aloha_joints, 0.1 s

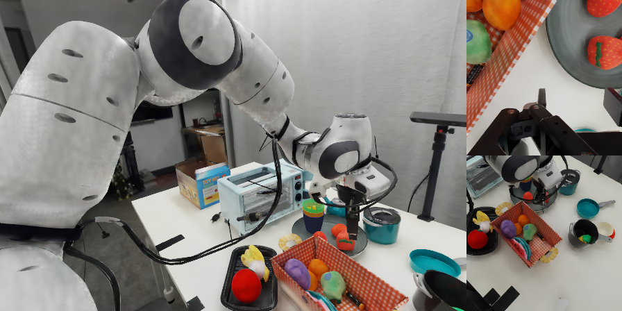R joints 19 32 -19 -104 18 144 51, 688 23 140, 15 2 -99, 86 48 14, 63. Camera 104 -282 570, 52 81 -28, 82 -56 -10
[0.339, 0.567, -0.334, -1.819, 0.321, 2.512, 0.896, 0.71]

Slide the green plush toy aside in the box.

[0.252, 0.425, -0.284, -2.016, 0.240, 2.533, 0.449, 0.72]
